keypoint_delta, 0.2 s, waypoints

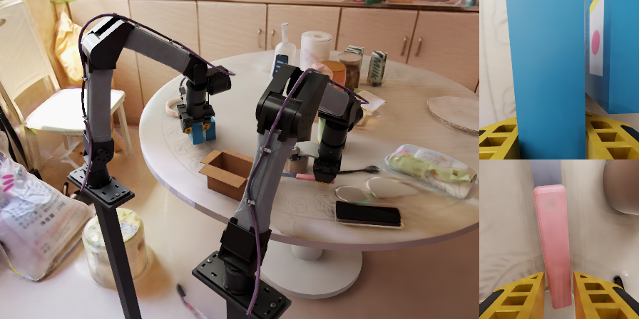R 224 691 903, -6 99 16, 26 -14 95, 20. L -141 669 1124, -11 94 31, 94 -1 35, 33. Camera 730, 0 57 82, 100 0 0

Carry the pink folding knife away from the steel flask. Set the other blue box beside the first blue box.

R501430488505498507500503481 L475498489483501494509499504
